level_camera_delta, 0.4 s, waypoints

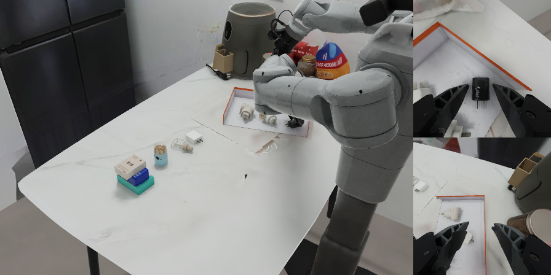R 248 651 1354, -48 87 15, 29 0 96, 52. L 337 794 1185, 39 90 18, 40 1 -92, 49. Camera 817, 0 59 81, 100 0 0

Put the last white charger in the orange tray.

R500500500500500500501 L443441460501482499501
